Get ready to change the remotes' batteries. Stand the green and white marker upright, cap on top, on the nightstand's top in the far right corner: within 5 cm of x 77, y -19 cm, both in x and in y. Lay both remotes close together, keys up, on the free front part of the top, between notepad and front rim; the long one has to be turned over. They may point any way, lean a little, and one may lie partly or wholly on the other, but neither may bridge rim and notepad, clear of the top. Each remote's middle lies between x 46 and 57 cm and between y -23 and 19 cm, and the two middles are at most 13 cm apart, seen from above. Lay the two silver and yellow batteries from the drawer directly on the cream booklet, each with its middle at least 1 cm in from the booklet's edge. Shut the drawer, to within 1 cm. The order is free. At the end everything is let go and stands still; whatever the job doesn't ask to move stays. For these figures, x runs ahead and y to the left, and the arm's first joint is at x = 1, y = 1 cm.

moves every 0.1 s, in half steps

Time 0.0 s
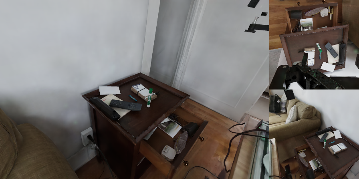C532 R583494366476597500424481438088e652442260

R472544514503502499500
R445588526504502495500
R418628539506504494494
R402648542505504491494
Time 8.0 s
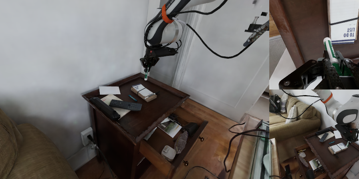C532 R526586443491598516413500450018e582460348

R473540624
R475558589
R478576550
R481584525
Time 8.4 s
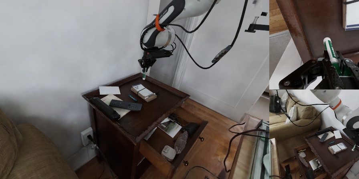C532 R524595459492598516412500452018e580476357

R484564512
R485542508
R485522508
R485510508
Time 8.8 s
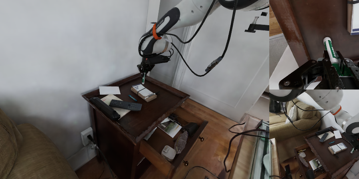C532 R524603460492599515413501452018e578482359

R489508503
R491508501
R492508499
R492508499
R492508499
R492508499
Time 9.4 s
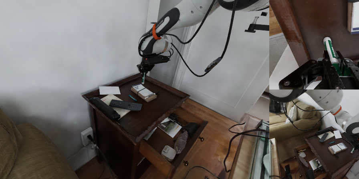C532 R524603460492599515413500451018e578483360

R492508499
R492508499
R492506499500498500538
R492506499500498500538
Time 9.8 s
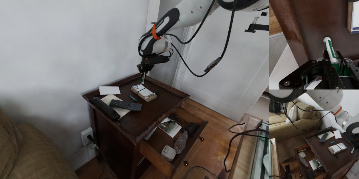C532 R523603460492599515413500451018e578483360

R492506498500498500538
R492502499500498500530
R496452494500498500521
R499404489502498501512
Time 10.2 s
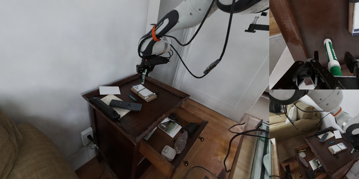C532 R523604460492599515413500451055e578483360

R500372473500496500500
R505352453498494499500
R493384399494478494500
R477422352490464491500
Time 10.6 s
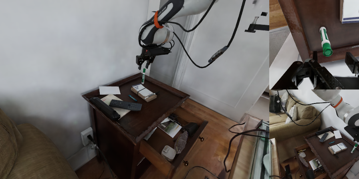C532 R521590461490598517414500449056e580475357

R460464311488450486507
R456488292488444484507
R456496290491440482510
R461496296493438483500
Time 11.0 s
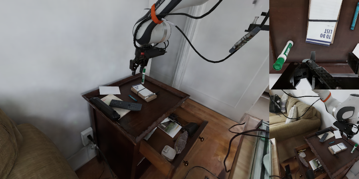C532 R509589432491599507432499427066e577464348

R463492303496438486507
R463490309496438486500
R466492319498438487507
R468496328500440487500
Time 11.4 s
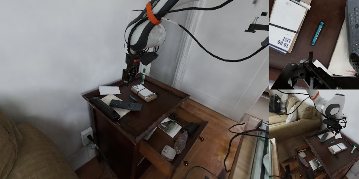C532 R499592405496600500457498410073e574459341

R479510359499450489505
R488524387501460492500
R503544432502472494500
R511562466506482496500
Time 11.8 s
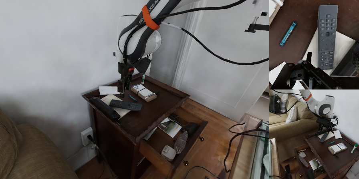C532 R494597387499600497474497403076e571459337

R514550490505490497500
R513532500505492497500
R510508503505494497500
R508492509507496498500
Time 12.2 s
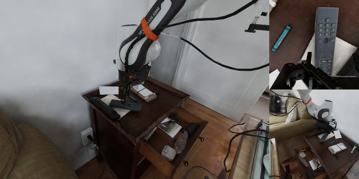C532 R495604385499600497476497403076e569462338

R505486510507496498500
R508486509507496498500
R508488509507496498500
R508488509507496498500
R508488509507496498500
R508488507507496498500
R508488507507496498500
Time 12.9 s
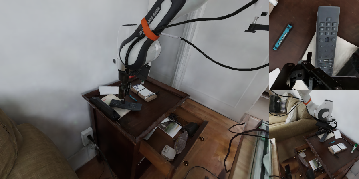C532 R495603386499600498477497403076e569462338

R509488505505498497500
R508488502
R508488502
R508488502
R508488502
R506488502
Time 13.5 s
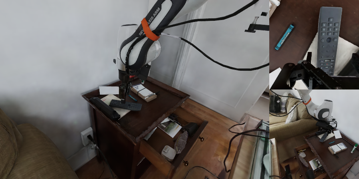C532 R496603387500600499478499403076e569462338

R504488499
R506492496
R508494496
R508496494
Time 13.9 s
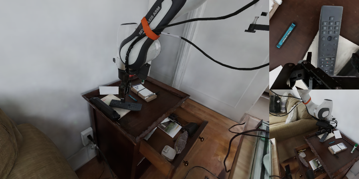C532 R495602387500600500478500402076e569461337

R508498494
R508498494
R508498494
R508498494
R505516497
R502532501
R497550501
R492564506
R487572506
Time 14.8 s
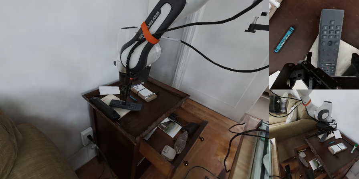C532 R497607387501600499479500402076e568463338

R484574510
R482564511
R482552511
R482534511501502503460
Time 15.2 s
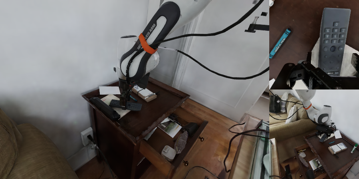C532 R497613387501600499479499402076e566468340

R484522512501502503460
R486514510501502503460
R486512510501502503460
R487514508501502503460
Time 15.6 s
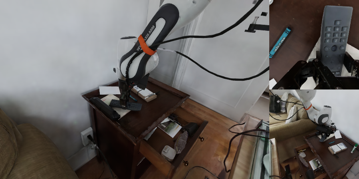C532 R496615387501600499479500402046e565469340

R489514507501502503460
R489514507501502503460
R489514507501502503460
R489514507
R489514507
R489514507
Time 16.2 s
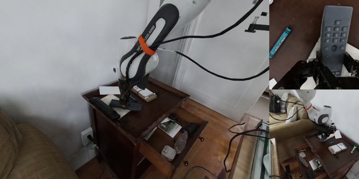C532 R496615387501600500479500402046e565469340

R489514507
R489476507
R492440506500498500490
R515424507500482500490
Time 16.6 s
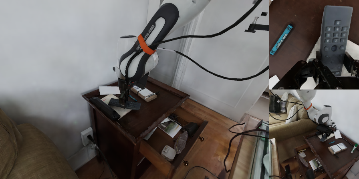C532 R494613389499600501479501402046e566468340

R539412504498466499490
R584426502497440497490
R619444496496420494490
R642460496494406494490
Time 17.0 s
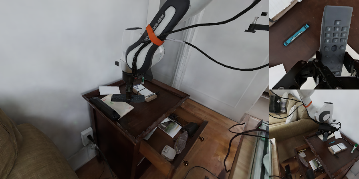C532 R502606392500600502507502400046e572462341

R647470493495398496490
R637474492494398500490
R628478489496400501490
R597496485497424501490
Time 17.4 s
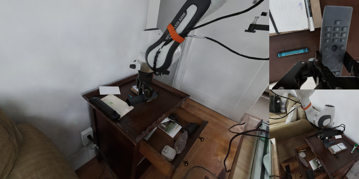C532 R521606395501600500552500415046e582457345

R568512484497444501490
R538532481497466501490
R515544480497480501490
R504542487497488503490
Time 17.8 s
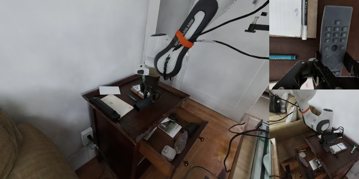C532 R527610393501600500565500424046e585457347

R502536492499492502490
R502526501
R501518504
R498508506
